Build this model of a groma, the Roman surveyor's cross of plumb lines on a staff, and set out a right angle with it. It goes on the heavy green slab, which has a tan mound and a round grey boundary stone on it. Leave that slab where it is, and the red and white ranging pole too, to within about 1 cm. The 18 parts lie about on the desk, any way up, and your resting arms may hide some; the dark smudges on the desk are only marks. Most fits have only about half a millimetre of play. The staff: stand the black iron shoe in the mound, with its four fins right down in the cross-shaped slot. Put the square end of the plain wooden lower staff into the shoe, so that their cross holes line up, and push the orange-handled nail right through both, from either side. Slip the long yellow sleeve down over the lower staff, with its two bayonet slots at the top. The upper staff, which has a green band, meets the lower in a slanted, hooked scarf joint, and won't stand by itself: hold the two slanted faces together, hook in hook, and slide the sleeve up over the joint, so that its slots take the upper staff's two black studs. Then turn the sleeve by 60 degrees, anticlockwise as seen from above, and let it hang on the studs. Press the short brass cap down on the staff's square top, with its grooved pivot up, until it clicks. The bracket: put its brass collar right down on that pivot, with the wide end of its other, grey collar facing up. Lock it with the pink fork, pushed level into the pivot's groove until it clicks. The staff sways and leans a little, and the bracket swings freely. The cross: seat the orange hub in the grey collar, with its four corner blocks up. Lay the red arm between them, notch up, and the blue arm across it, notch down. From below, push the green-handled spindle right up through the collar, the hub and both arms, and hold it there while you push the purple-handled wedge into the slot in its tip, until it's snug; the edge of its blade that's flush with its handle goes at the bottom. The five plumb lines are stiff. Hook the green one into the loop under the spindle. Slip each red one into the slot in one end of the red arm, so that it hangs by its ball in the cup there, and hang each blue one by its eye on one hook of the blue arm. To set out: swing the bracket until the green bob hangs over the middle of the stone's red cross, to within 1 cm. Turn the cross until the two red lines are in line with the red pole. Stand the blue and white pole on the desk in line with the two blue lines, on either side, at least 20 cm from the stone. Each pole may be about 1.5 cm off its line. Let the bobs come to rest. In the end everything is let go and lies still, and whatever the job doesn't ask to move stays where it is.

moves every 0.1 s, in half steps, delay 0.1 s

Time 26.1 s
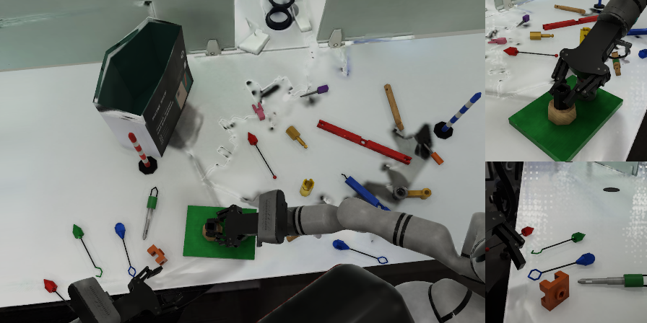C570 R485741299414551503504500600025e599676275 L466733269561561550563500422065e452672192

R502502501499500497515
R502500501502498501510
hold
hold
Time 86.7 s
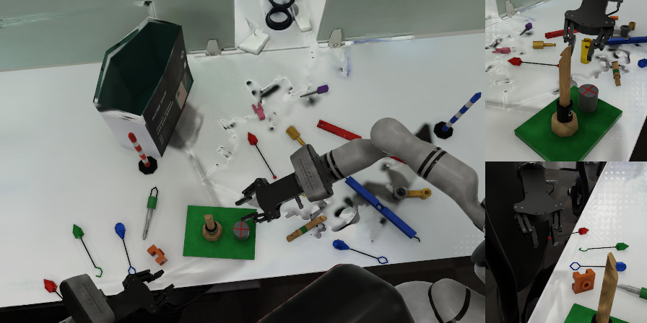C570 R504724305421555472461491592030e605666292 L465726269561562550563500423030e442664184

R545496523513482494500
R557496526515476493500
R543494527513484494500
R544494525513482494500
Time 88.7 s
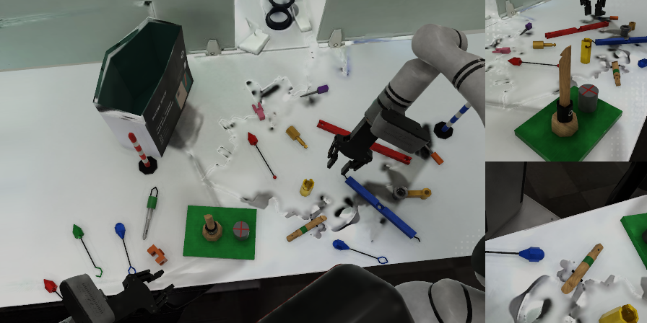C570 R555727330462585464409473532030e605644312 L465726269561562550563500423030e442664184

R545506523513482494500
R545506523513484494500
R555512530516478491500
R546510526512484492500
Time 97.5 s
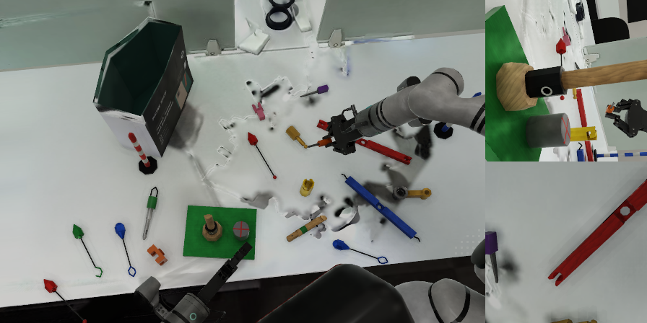C570 R550734348463592513533526409013e618644303 L505728287559526576524404514030e472678182

R447500488508478507490 L524498509492488482500e501498492
R450502490509480505490 L503500503498496495500
R437502487512474507490 L495502502
R446500486508480507490 L498500499
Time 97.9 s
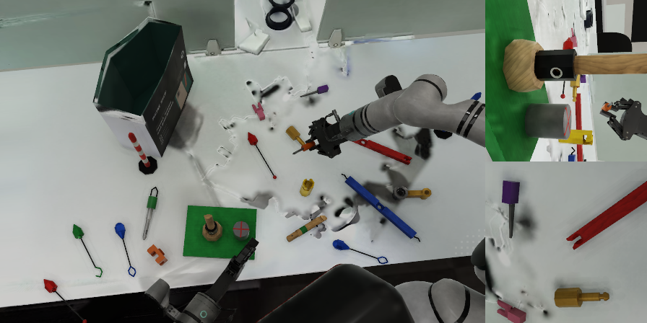C570 R539734346457589513547534419013e615647304 L508729288557524579514403520030e473679181

R447502486508480507490
R438504483512474507490 Le481496499
R448502485509482505490 Le477494498
R449502483510480508490
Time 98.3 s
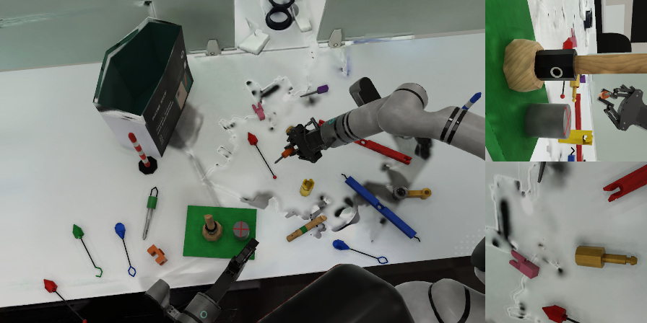C570 R528735343451587512558542430013e611650305 L508728288556524579514403519030e472678181

R438504478515472510490
R451502483508482507490
R450504481509482505490
R438506477514474508490
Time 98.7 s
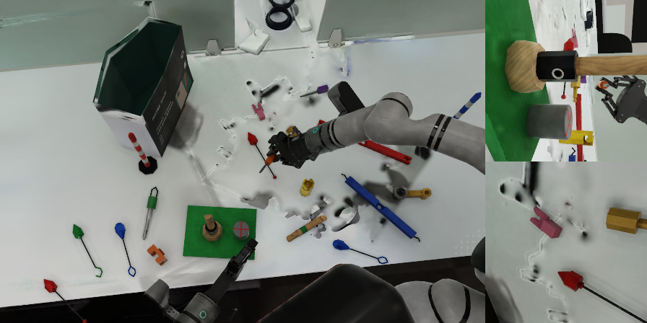C570 R518736340445583511566550444013e607653305 L508729288556524579514403520030e470678181

R448504478510480508490 Le483496500
R452504480510484508490 Le481496499
R442508474514476508490
R451506477510482508490
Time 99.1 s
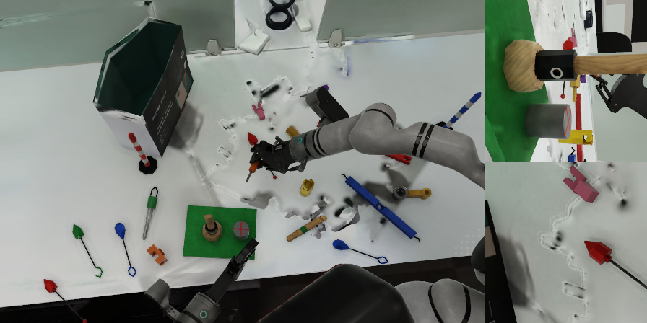C570 R507737335440579509571558461013e603656305 L508728288556524579514403519030e468677181

R451506477512482509490
R444512468515476510490
R451506471510482508490
R457504477506488507490
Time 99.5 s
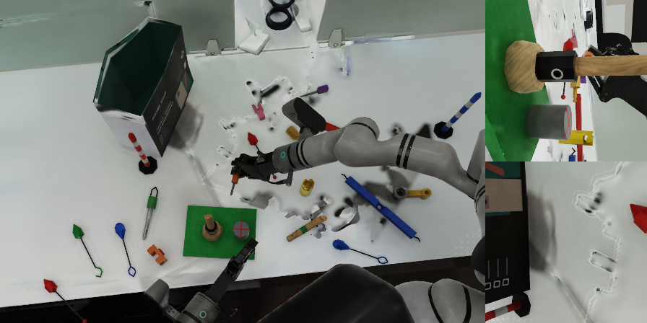C570 R498739330434575507572565477013e598660304 L508728288556524579514403519030e468677181

R459506478511484506490 Le487496501
R461506474509486505490 Le485496501
R467504481506488507490
R478502490505492504490
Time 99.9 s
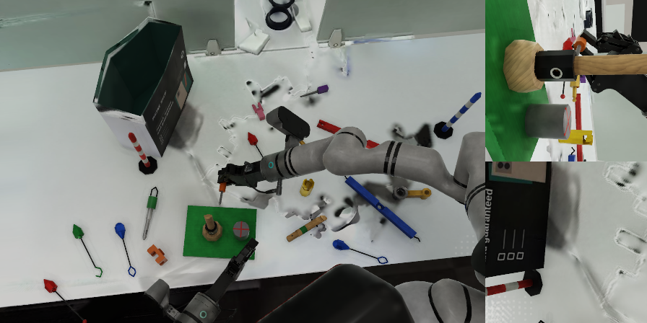C570 R491740326431572505571569489013e594662303 L508728288557524579514403519030e466677181

R488502487
R489500483502496501490
R488500481
R490500486501498503490
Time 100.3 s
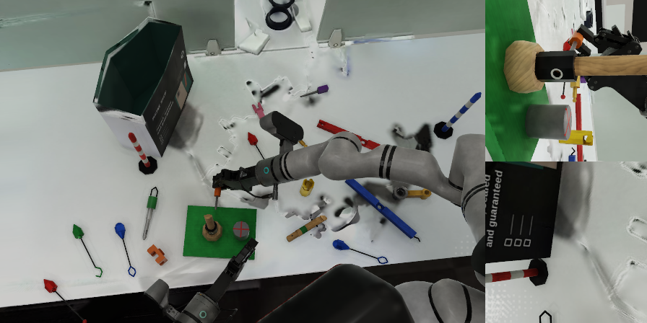C570 R488740323430571504571570494013e592663303 L508728288556524579514403519030e466677181

R491500484
R493502485502496501490 Le487496501
R490500486 Le487496501
R493498491
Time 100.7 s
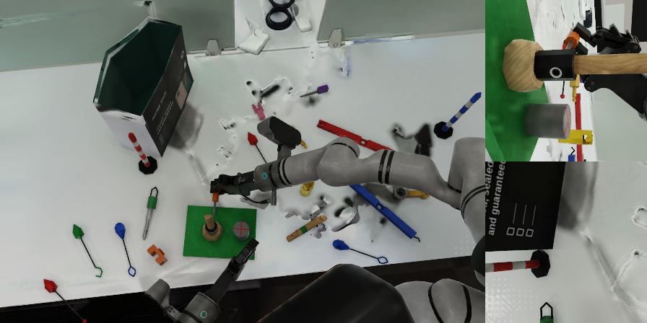C570 R487741320429570504570571496013e592664302 L508728288557524579514403519030e465676181

R496498494
hold
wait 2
R495502492497498501490
R493502485496496500490
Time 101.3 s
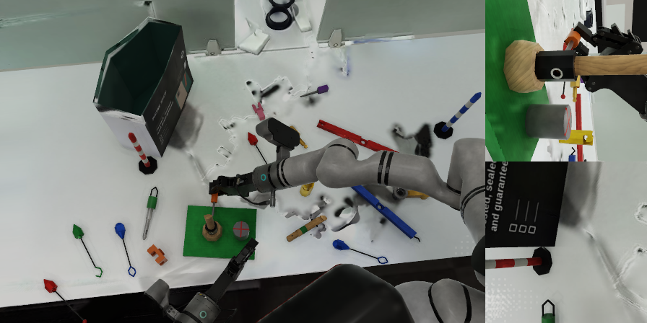C570 R486741319429570503570571496013e592664302 L508728288556524579514403519030e464676181

R495500485
R498500489
R498500489
R499502491
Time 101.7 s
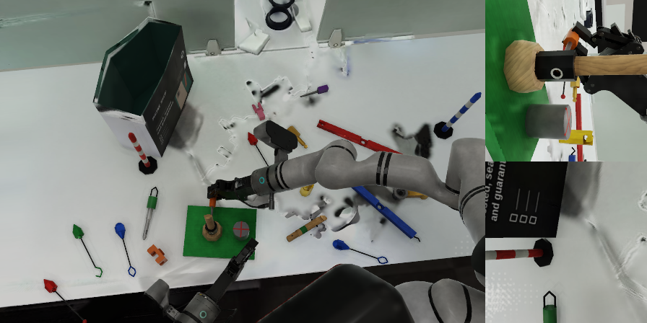C570 R485741317429570501570571496013e591664302 L508728288556524579514403519030e464676181

R499502491
R501500492
R499500491
R499500491
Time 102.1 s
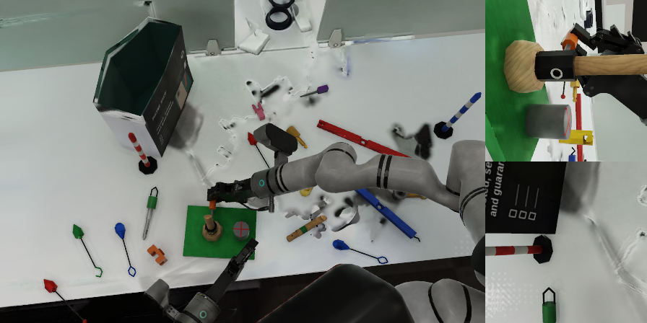C570 R485741316429570501570571496013e592665301 L508728288556524579514403519030e464676181

R499500491
R498500489
R498500493
R500500496
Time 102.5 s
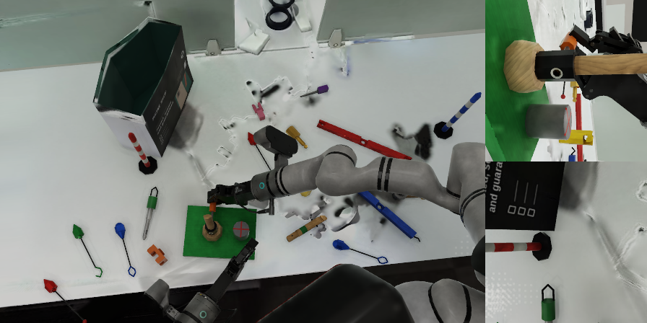C570 R485741315429570501570571496013e592665300 L508728288556524579514403519030e464676181

R499500497
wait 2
R498500493498500499507
R498500489
R497498484
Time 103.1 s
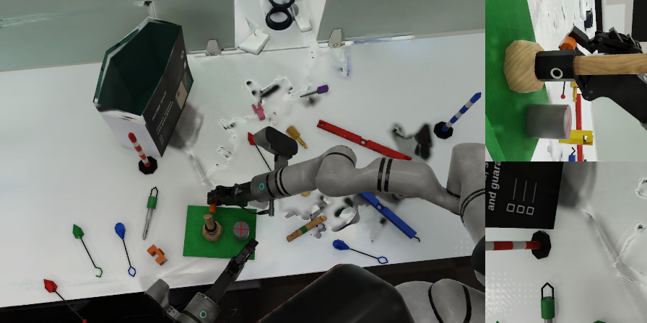C570 R485741314429570501570571496013e592666300 L508728288556524579514403519030e464676181

R497498484
R499498485
R499498487
R499500487501500503500
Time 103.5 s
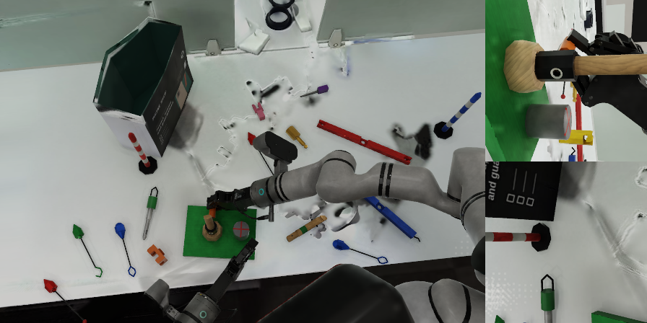C570 R485741311429571500571571496013e593667299 L508728288556524579514403519030e464676181

R497500486
R497500490
R500498496
hold
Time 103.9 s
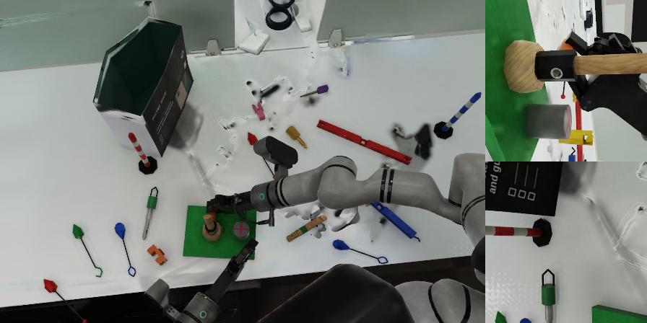C570 R485741309428570501570572496014e593668297 L508728288556524579514403519030e464676181

hold
hold
hold
R498500499500502500516
R498500499500502500516
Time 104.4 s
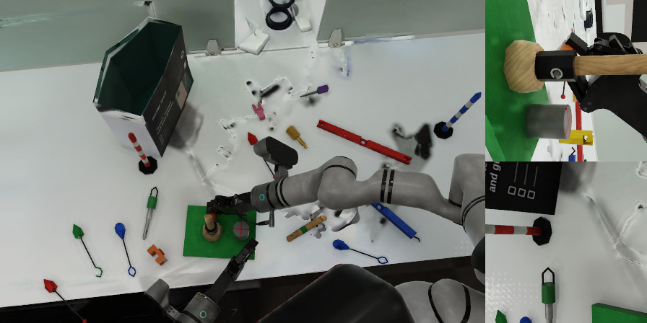C570 R485741309428570501570572496014e593668297 L508728288556524579514403519030e464676181

R500500500500500500511
hold
hold
R502500505
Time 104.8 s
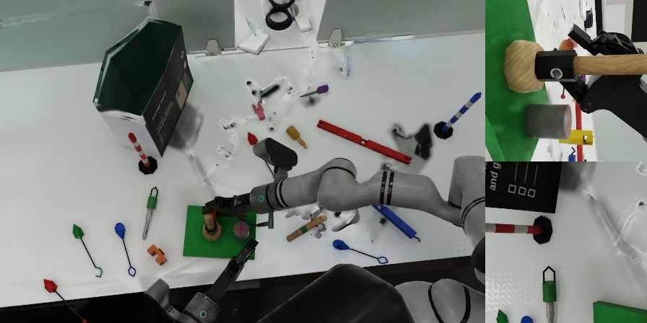C570 R485741308428570501570572495029e593668296 L508728288556524579514403519030e464676181

R502500505
hold
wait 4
R515486501
R528472500
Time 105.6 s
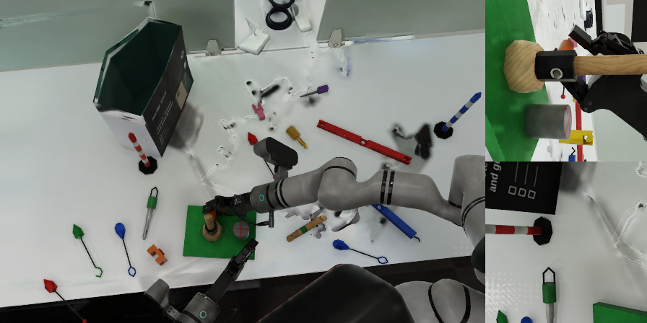C570 R485740308428570501570572496029e594668296 L508728288556524579514403519030e464676181

R536470501
R540472502
R536484505492514505511
R533496508485526511511
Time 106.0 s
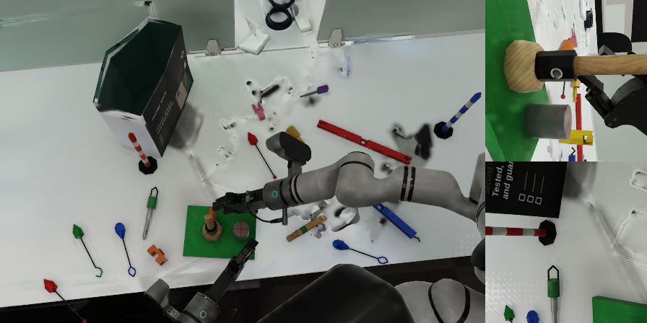C570 R491733309427569502569573494031e602665295 L508728288556524579514403519030e464676181

R534500506482530514507
R529496509481532516500
R529498509482532514500
R528496506481532516500
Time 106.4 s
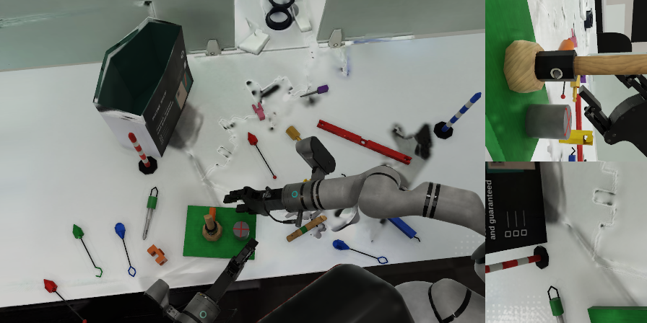C570 R498733311422562510557577471039e610666286 L508728288556524579514403519030e464676181

R526494505481532516500
R528498504479532516500
R526498504479532516500e525492473
R529500507481530516500
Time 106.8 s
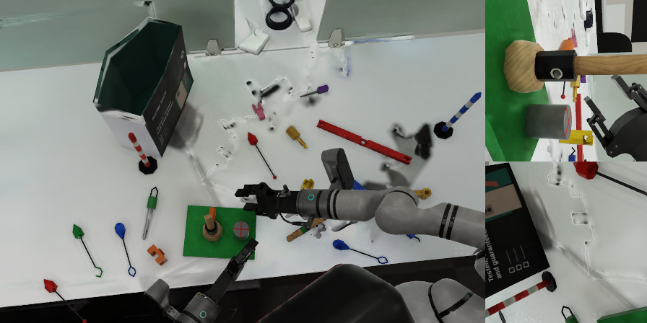C570 R503732313419554520538577448039e616666277 L508728288556524579514403519030e464676181

R532498510486528514500
R536498513482532513500e519494473
R529498507481532516500
R526498505478532517500e511492487
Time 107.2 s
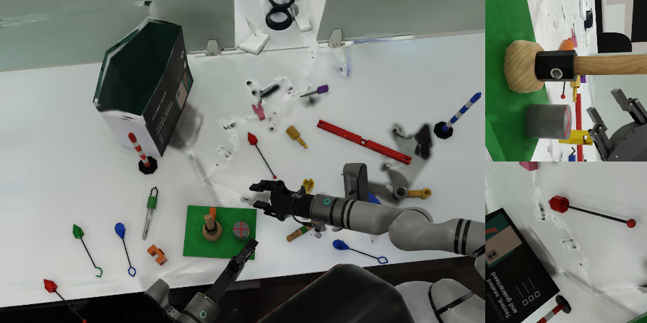C570 R509731315419549532516572433039e620664273 L508728288556524579514403519030e464676181

R532498512484530513500e510498474
R531496509484532515500
R528498504481532516500
R528498506482530514500
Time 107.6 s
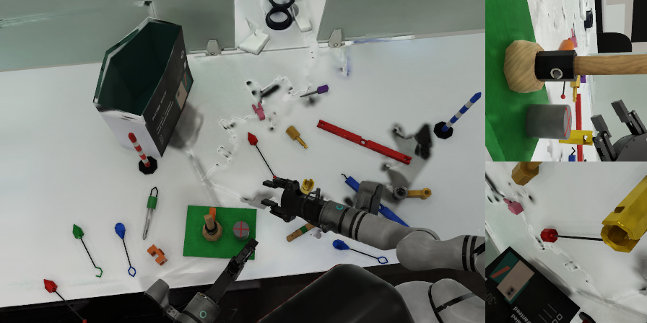C570 R515731317422545543495564423039e622663270 L508728288556524579514403519030e464676181

R526498505481530516500
R526496505481532516500
R528498504481532516500
R528496506481532516500
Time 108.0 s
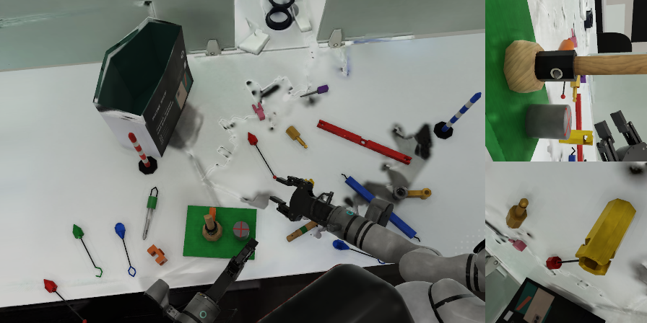C570 R522730319429543556467550420039e622664262 L508728288556524579514403519030e464676181

R528496506484530515500
R527496508481532516500
R527496508481532516500e487502444
R527496508480532518500
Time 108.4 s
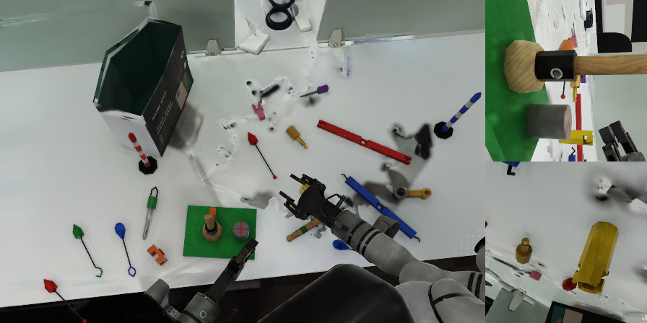C570 R528729321438543565445535424039e621664253 L508728288556524579514403519030e464676181

R528498506481532516500
R528496506481532516500
R525496507483530517500
R521498506486526514500
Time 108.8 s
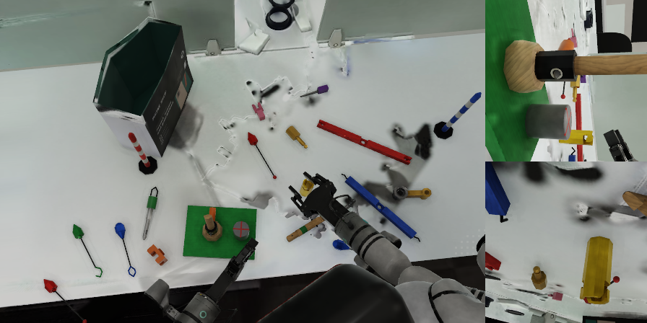C570 R534729323448546572426517435039e618664243 L508728288556524579514403519030e464676181

R518498505489520511500
R509498504493512506500
R511496504494510504500
R511496504493514508500
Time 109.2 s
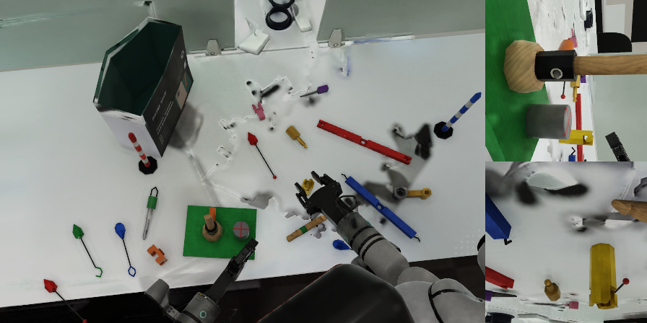C570 R537729324453548575418509443039e616664239 L508728288556524579514403519030e464676181

R515498506490516509500
R513498505490516509500
R509498504493512506500
R502498501499506502500
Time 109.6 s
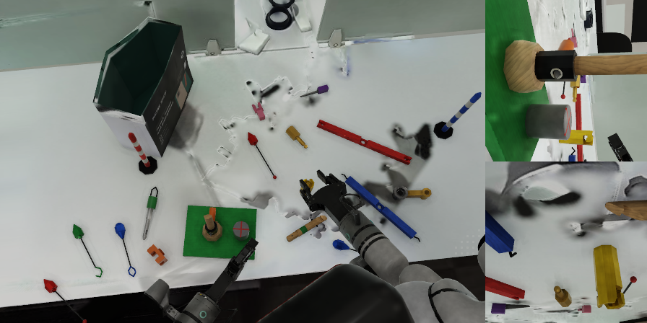C570 R540729325459550576412501452039e615664237 L508728288556524579514403519030e464676181

hold
Re504500506
Re505498508
hold
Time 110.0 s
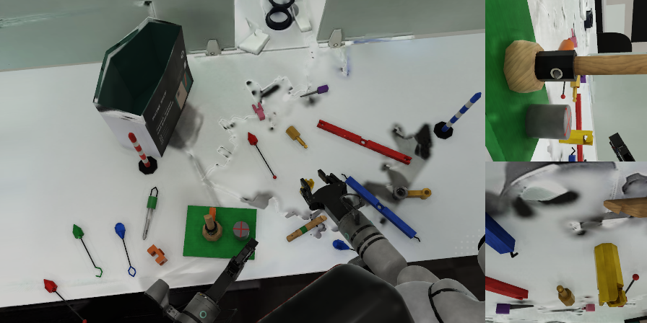C570 R540728325460550577411501454039e614664237 L508728288556524579514403519030e464676181

hold
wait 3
R505528491
R508552486497498501500
R506550485
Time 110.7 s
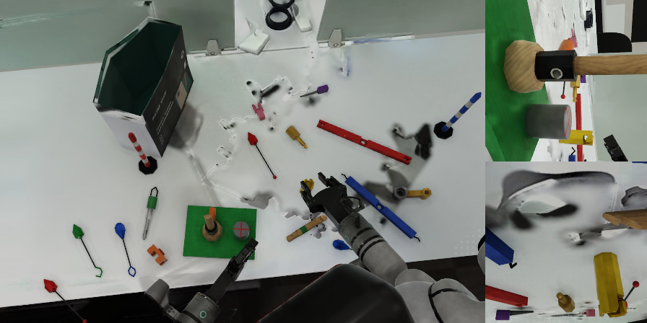C570 R541732323460550576411499454039e614665237 L508728288556524579514403519030e464676181

R502528494
R494522504
R491520512
R491516514
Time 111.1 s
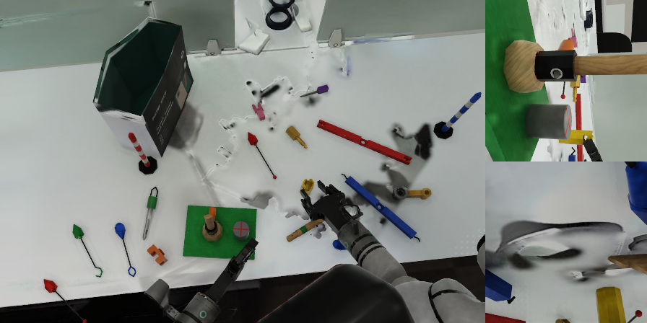C570 R541740322459551576412499453039e613667240 L508728288556524579514403519030e464676181

R492514514
R493512512e496512526
R494508511e499508525
R495506509
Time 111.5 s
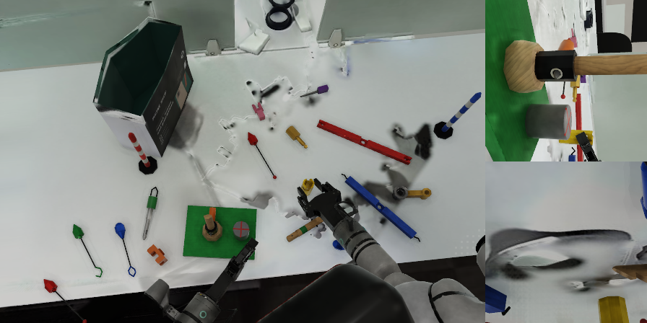C570 R540743325459551576412500453039e612669244 L508728288556524579514403519030e464676181

R494506511
R494506511
R495502507500500500461
R497500503500500500461
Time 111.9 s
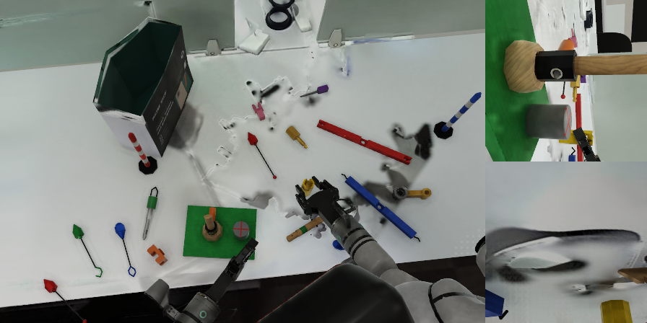C570 R539744326459551576412500453032e611670246 L508728288556524579514403519030e464676181

R497500501500500500475
R497498501499500502476
R497498501499500502476
R499500502500500500476
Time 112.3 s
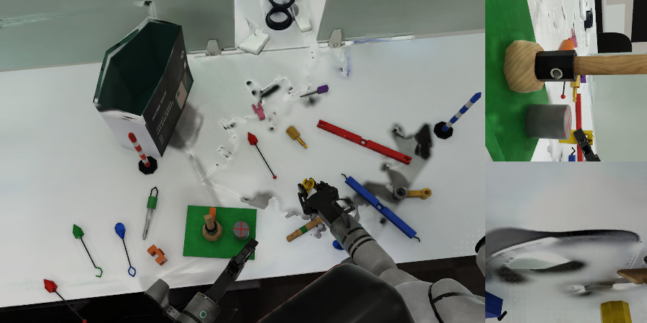C570 R539744326459551576412500453025e611670246 L508728288556524579514403519030e464676181

R499500502
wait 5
R498468499
R498438499
R503442499
R498450493499494502490 L496488494496510505500
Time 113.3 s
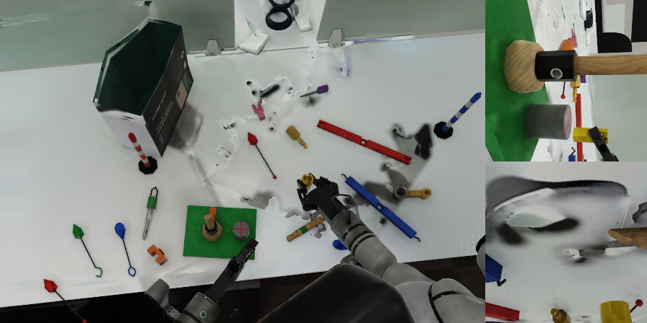C570 R538736327459550576412501452025e613668243 L508728288556524579514403519030e463676181

R485442488499486502490 L490476488495518509500
R482444487497484501490 L485474490496520511500
R472450483497476501490 L482474485492524514500
R461448479500466500490 L481464482494530517500
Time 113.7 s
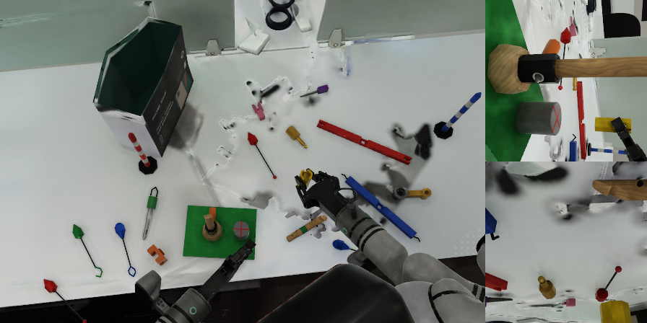C570 R535726325452550572416500445025e619664244 L507724287563529572519404522030e455672182

R455450477500462500490 L477462481493532519500
R455454477500462500490 L478464479494532517500
R455456477501462498490 L480462480494532517500
R454458474501460498490 L479460481492530516500
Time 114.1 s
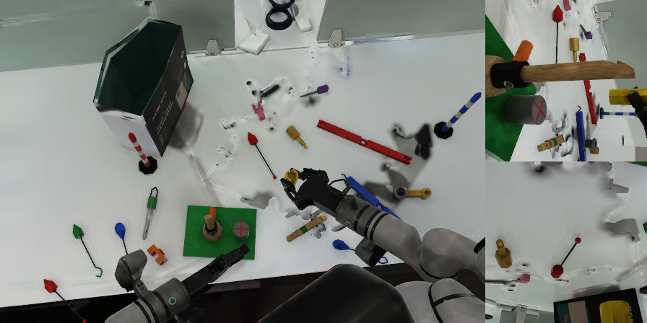C570 R525714320434550555435499424025e628656265 L503716282574541553535409522030e436658191

R455462477501460498490 L481458482494532517500
R455464477503462499490 L480460480494532517500
R455466477502462501490 L479460481492530516500
R456468475500462500490 L477462483492530516500
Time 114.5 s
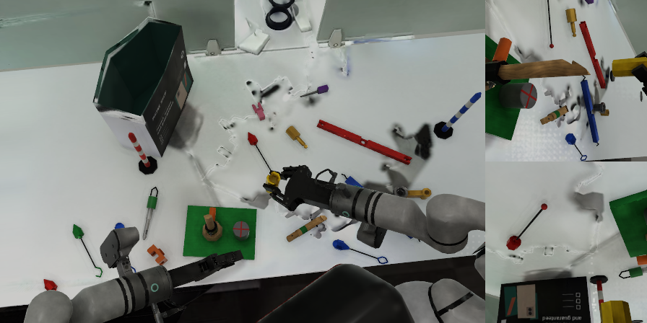C570 R514706315421550535459499409025e629646286 L499707278579552533549415517030e428645202

R457472477501462498490 L479460483492530514500
R455474477503460499490 L479458481492530514500
R457476479503460499490 L488474491496518509500
R457478479503462499490 L497492501499506502500
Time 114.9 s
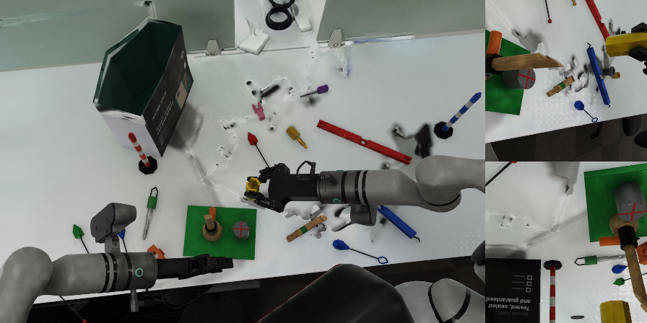C570 R505700309414550511486499401025e623636302 L495700274578561514560421511030e426634212

R457480479502462501490
R455482477500462500490
R455486477501462498490
R455488477502464501490
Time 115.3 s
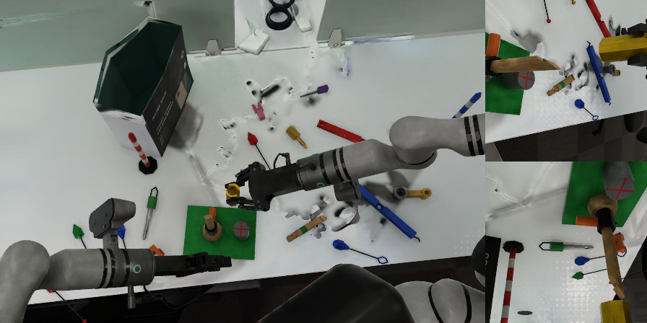C570 R495696305414550487514499401025e612629313 L495699274578562513561421510030e426633213

R473494486502478501490e466504517
R477498483500480500490
R474500484500478500490
R473496486500480500490
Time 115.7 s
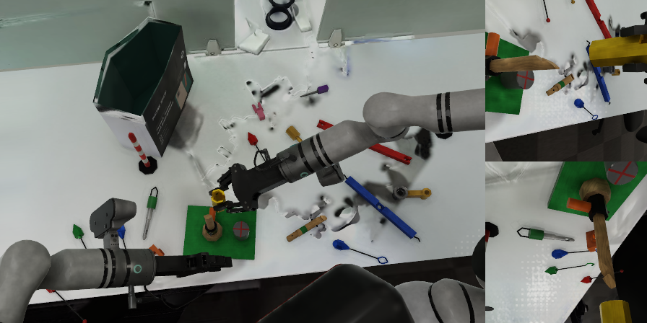C570 R489696302418550472532499405025e603629318 L495699274578561513561421510030e426633213

R482496487500484500490
R488506491500490500490
R491512495500492500490
R494514493500494500490
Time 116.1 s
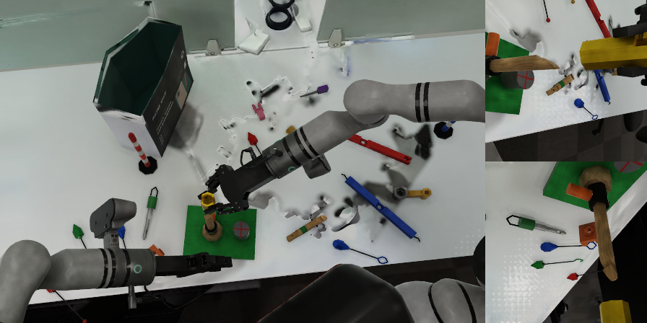C570 R485695300421550464541499409025e597630320 L495699274578561512561421510030e426633213

R494514493500494500490
R494514493500494500490
R495512496500494500490
R498508495
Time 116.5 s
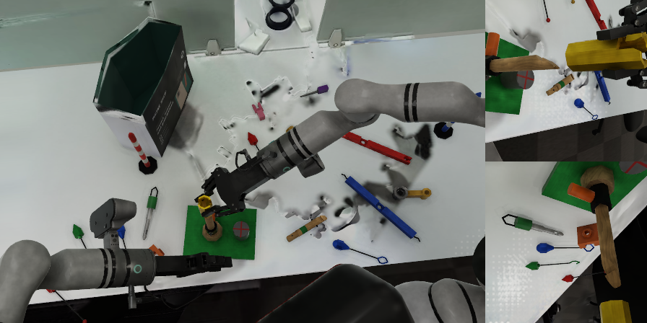C570 R484698299422549461545500410025e594632321 L495699274578561512561421510030e426633213

R499504497
hold
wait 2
R504508500
R506514500501500503490
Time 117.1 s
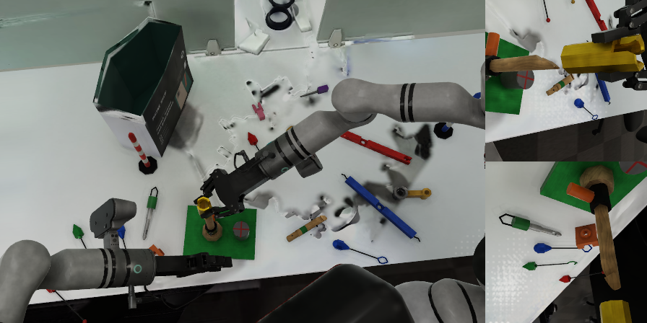C570 R484698299423549460546500411025e593633321 L495699274578561512561421510030e426633213

R504510500
R502508501
R499508502
R500510500
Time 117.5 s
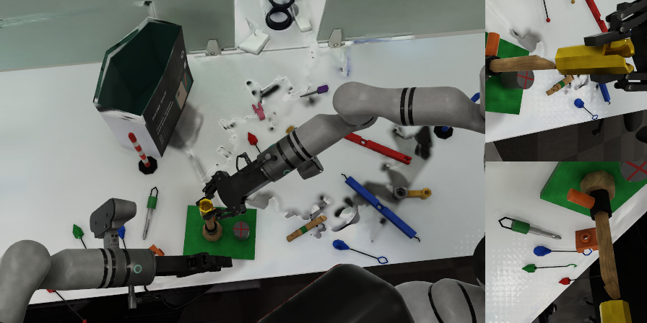C570 R484701298422549460546501411025e594635320 L495699274578561512561421510030e426633213

R500508500
R500508500
R500506500
R500506500
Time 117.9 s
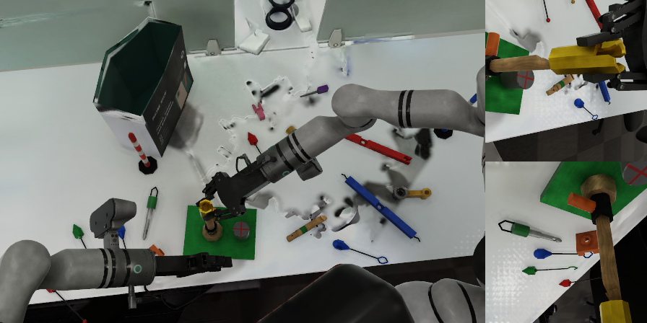C570 R484702298422549460546501411025e593637320 L495699274578561512561421510030e426633213

R502506501
R502504501
hold
hold
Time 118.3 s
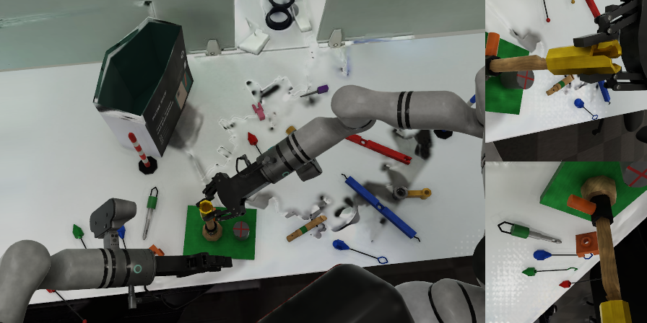C570 R484703298422549460546501411025e593638319 L495699274578561512561421510030e426633213

hold
R500514500500500500508
R500526500
R501530498
R501530498
